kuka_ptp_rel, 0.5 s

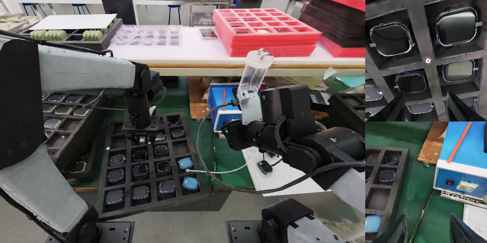R joints 19 39 32 -32 0 0, 240 -148 172, 74 25 -63, 32 -95 0, 47. L joints -23 98 68 -64 1 -22, 258 117 81, -7 1 -100, -2 -100 -1, 46. Camera -62 2 516, 69 -2 -72, -1 -100 1

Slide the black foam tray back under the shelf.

R: GRIP(46.6)
L: PTP_REL {A1 -0.88, A2 0.30, A3 -2.83, A4 2.88, A5 0.41, A6 -5.81}
L: GRIP(44.9)
